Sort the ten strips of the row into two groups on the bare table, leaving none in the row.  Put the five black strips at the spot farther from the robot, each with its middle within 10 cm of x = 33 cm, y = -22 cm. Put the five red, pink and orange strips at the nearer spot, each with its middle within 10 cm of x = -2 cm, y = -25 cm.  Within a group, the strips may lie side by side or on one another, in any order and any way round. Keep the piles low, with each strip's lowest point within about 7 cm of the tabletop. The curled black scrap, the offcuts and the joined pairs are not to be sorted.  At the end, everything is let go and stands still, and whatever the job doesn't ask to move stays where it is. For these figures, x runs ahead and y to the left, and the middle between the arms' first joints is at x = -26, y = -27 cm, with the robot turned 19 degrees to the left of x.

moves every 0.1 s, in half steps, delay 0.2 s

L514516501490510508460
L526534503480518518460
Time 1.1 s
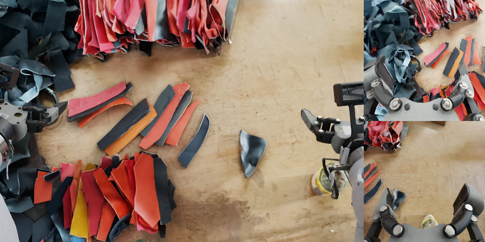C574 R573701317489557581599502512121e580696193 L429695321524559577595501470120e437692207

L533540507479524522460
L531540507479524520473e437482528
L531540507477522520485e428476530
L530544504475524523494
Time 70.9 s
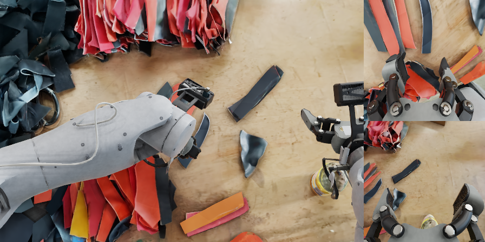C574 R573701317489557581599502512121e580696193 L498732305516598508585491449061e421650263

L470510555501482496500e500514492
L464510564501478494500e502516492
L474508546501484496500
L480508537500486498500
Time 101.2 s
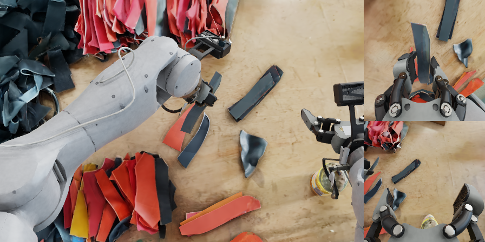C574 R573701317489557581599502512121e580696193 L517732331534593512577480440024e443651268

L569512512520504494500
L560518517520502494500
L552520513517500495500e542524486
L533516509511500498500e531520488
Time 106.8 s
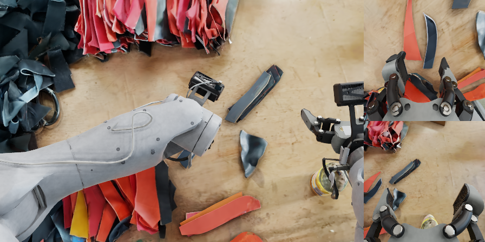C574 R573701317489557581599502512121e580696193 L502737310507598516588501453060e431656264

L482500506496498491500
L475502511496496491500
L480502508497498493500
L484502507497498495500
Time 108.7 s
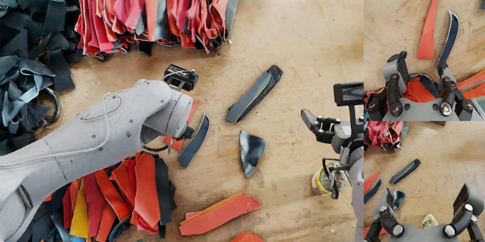C574 R573701317489557581599502512121e580696193 L495741313503599510593501464056e431656263

L509516504498486530495
L505522505500492518495
L502530502501500506500
L494528501
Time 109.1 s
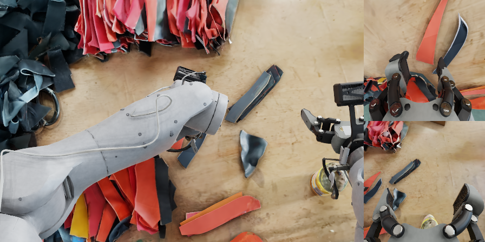C574 R573701317489557581599502512121e580696193 L497744313484598508594517472049e444656266

L496524497
L500514500
L500512500
L500508500500500500495
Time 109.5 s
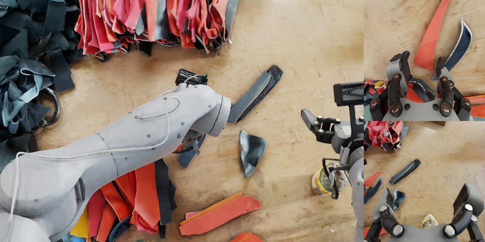C574 R573701317489557581599502512121e580696193 L496749313484598508594518471048e447657265

L500506498500500500495e503492505
L498506498500500500495e503490505
L494504501502500502495
L494504499502500502495
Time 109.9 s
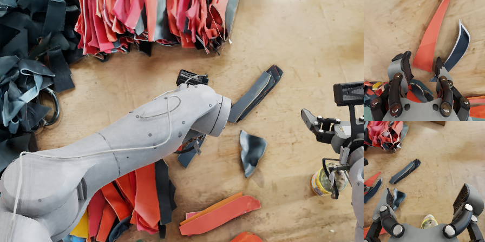C574 R573701317489557581599502512121e580696193 L497749313485599508594517472042e448657266

L494504499500500502495
L494504499500502502495
L494504499500502502495
L494504499500500502495
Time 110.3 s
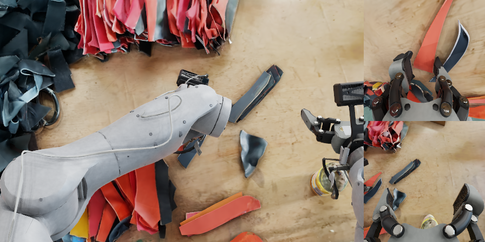C574 R573701317489557581599502512121e580696193 L498749313485598508594517472038e448656266

L494494499500500502508
L494484499
L496454499
L502428500
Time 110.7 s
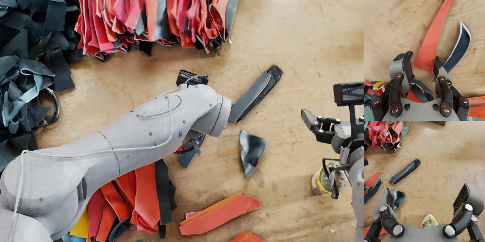C574 R573701317489557581599502512121e580696193 L496749313483598507594518472038e447655267

L503448505
L504482503
L503498496
L503498496
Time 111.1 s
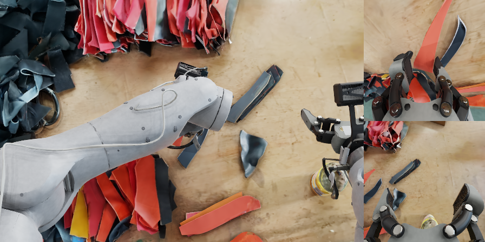C574 R573701317489557581599502512121e580696193 L496740314483598508594518472038e444651268

hold
hold
hold
hold
hold
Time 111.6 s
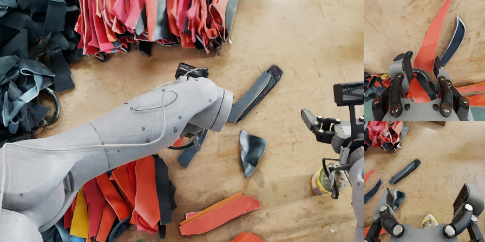C574 R573701317489557581599502512121e580696193 L496740313484598508594518471038e443651268

hold
L509478477500516498500
L517454457499532496500
L526456444501536496500
L526468442501534496500
L520482453498526498500e488474508
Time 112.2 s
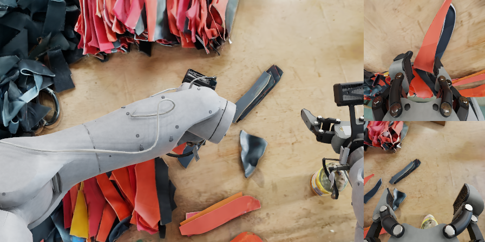C574 R573701317489557581599502512121e580696193 L499733306487599510588516456038e439648269

L520490455500524498500e494474509
L521494447502526498500
L522498443500524498500
L524498446501526496500
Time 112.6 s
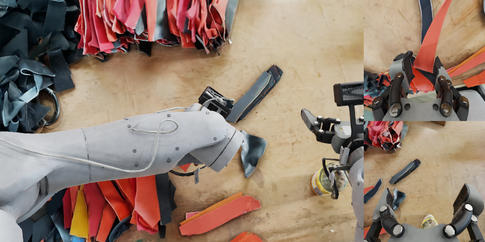C574 R573701317489557581599502512121e580696193 L504731294491599511579514440038e437644270

L526498442501530496500
L524500446498524498500
L524504446498524498500e513488507
L529506441501530496500e515488507
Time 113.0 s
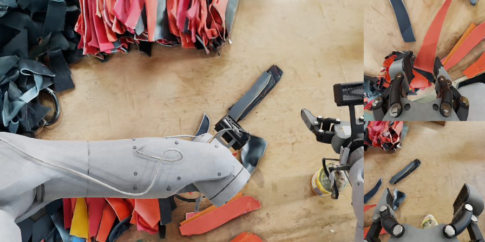C574 R573701317489557581599502512121e580696193 L508731283495599512568512427038e437644270

L523504448500526498500
L522514452499528496500
L522524454499532496500
L514522462498524498500
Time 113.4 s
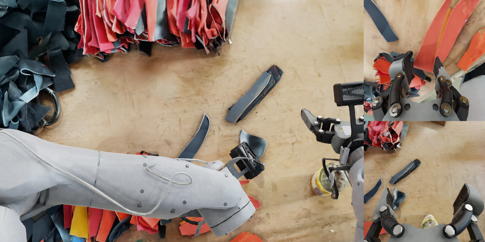C574 R573701317489557581599502512121e580696193 L513732273500599513553511416038e439643271

L509526477500510498500
L509532488
L505536487
L503530496
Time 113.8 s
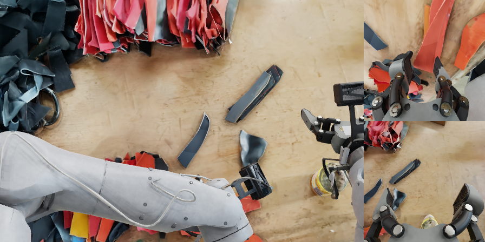C574 R573701317489557581599502512121e580696193 L515738266503599512543510410038e441646270

L502524498
L504518499
L502516498
L502516500
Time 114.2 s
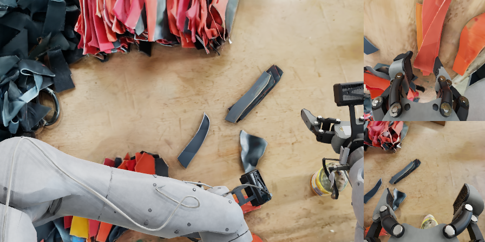C574 R573701317489557581599502512121e580696193 L516742265502599512543509410038e442649269

L502516500
L504516501
L502512500
L502508502500500500514
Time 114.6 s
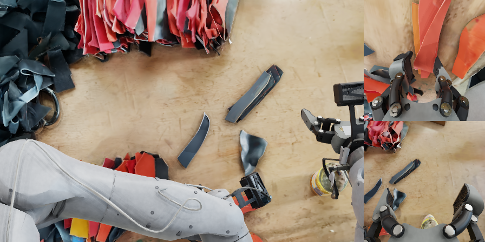C574 R573701317489557581599502512121e580696193 L516745264503599512543509410038e443650269

L501504504500500500514
L501502504502498500510
L501502504
L501502504
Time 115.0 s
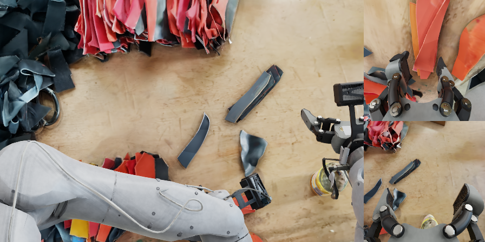C574 R573701317489557581599502512121e580696193 L516745264502599512544510411051e443651268

hold
hold
hold
hold
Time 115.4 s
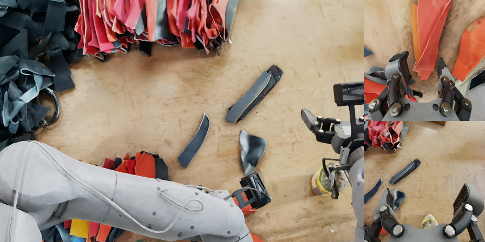C574 R573701317489557581599502512121e580696193 L516746265502599512544510411051e443650269

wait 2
L498460510500488498500
L496422520503474496500
L497424542505474495510
L494448556505476495510
L488466555503478496507
L490480559503482496500
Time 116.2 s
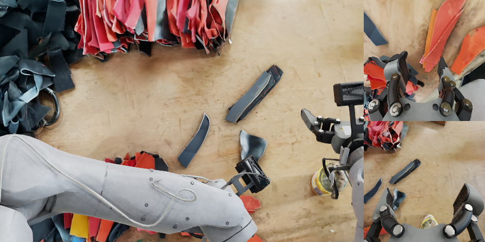C574 R573701317489557581599502512121e580696193 L515734272502599515560511421060e440646270

L485492570502482498500
L484498574502482498500
L486504575503480496500e489512494
L487508571503480496500e493518492
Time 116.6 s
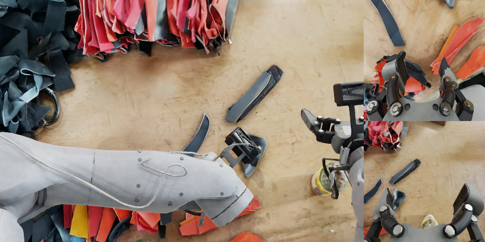C574 R573701317489557581599502512121e580696193 L512732285501599517569512429061e437645270

L485512560502482498500
L490508539502488498500
L493510531502490498500
L496512530500490498500
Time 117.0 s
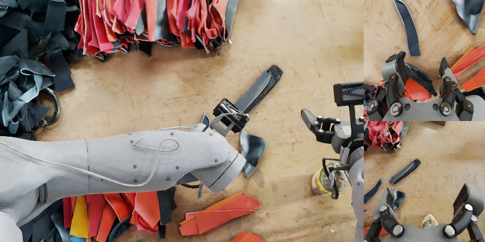C574 R573701317489557581599502512121e580696193 L510734297501598520577512437061e436647269

L496512530500490498500
L497510522500492498500
L497508516500494500500
L499506514
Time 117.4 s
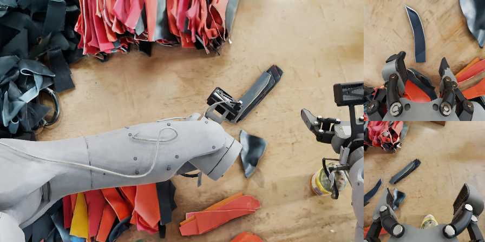C574 R573701317489557581599502512121e580696193 L509736302500598521581512443061e437649269

L499506512500496498500
L499504512e499514494
L498506510498494498500
L498506512498494500500
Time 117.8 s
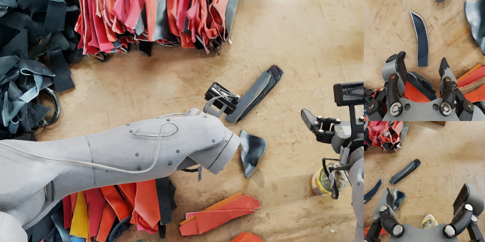C574 R573701317489557581599502512121e580696193 L509737305500598521582512444061e438650268

L498502508
hold
hold
hold
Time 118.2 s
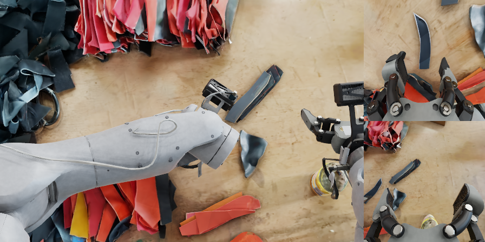C574 R573701317489557581599502512121e580696193 L508738307499598521584512447061e439651268

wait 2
L500512500493500503495
L498524502488502508495
L497530504485502511495
L498532502483500513495
L498534502490500508495
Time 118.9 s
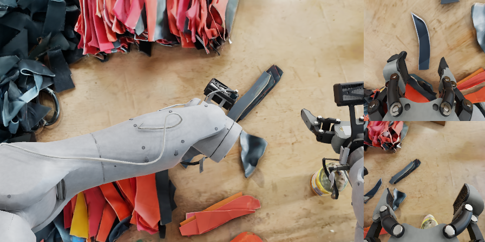C574 R573701317489557581599502512121e580696193 L508742307496599513582511444056e443652268

L498536502497500504495
L496532497500500502495
L498524498500500500495
L498518498500500500495
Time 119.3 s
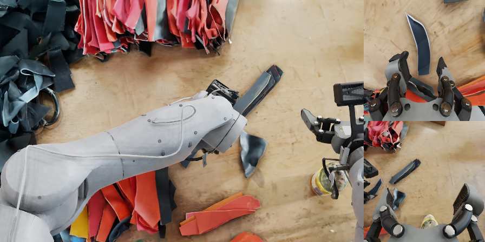C574 R573701317489557581599502512121e580696193 L508748307492599509582511444050e449654267

L496514497500500500495
L498508500500500500495
L498506500502500500495
L498506500502500500495
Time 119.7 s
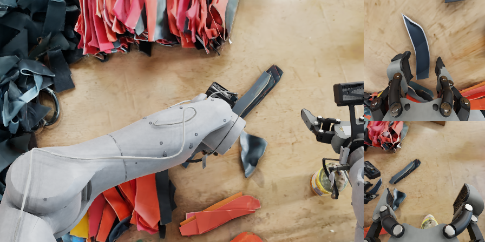C574 R573701317489557581599502512121e580696193 L508750307493599508582511444043e450655267

L496506497500500502495
L496506497500500502495
L495506497500500502495
L495506497500500502495
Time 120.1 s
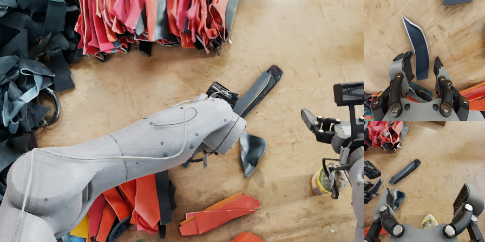C574 R573701317489557581599502512121e580696193 L509750307493599509582511444037e450655267

L494504499500500502495
L494504499500500500495
L494504499500500500495
L494504499500500502495
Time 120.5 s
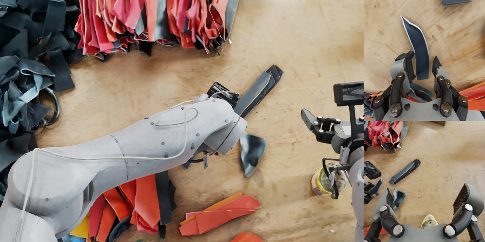C574 R573701317489557581599502512121e580696193 L509750307493599509582511444031e450655267

L496504497500500502495
L496504497500500500495
L496504497500500500495
L496504497500500500495
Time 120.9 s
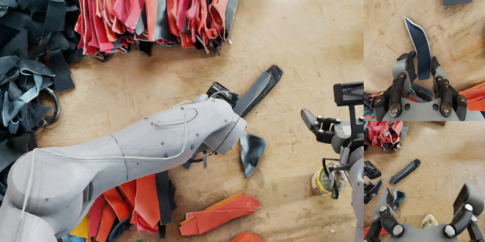C574 R573701317489557581599502512121e580696193 L509750307493599509582511444026e450655267

L496504497500500502495
L496494497500500502508
L496486497
L498454500
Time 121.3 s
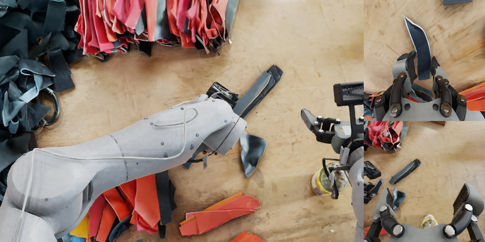C574 R573701317489557581599502512121e580696193 L508750307492599509582512445025e449654267

L506426501
L509444504
L509476504
L506494499
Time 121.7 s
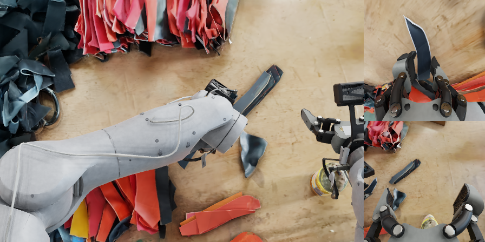C574 R573701317489557581599502512121e580696193 L507741307491599509582513445026e447652268

L506494499
L506494499
L506494499
L506496499
L504496501
hold
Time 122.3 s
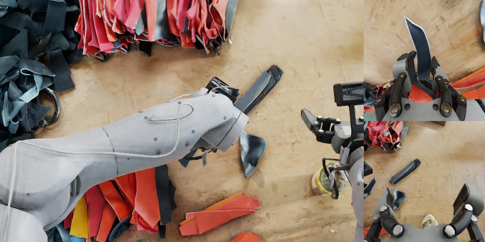C574 R573701317489557581599502512121e580696193 L507741307491599509582512444026e446650269

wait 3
L523478519510506492500
L547456539522510484500
L557462551522510484500
L555480550517508487500
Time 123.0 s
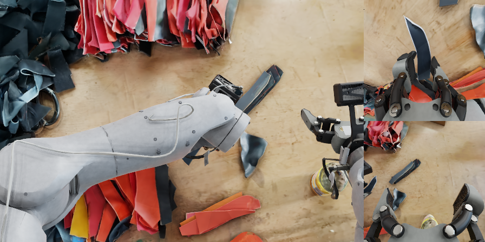C574 R573701317489557581599502512121e580696193 L512736310498599516581512442026e447650269

L547490547517506489500
L547496549517506489500
L549502549514506491500
L545504546514504491500
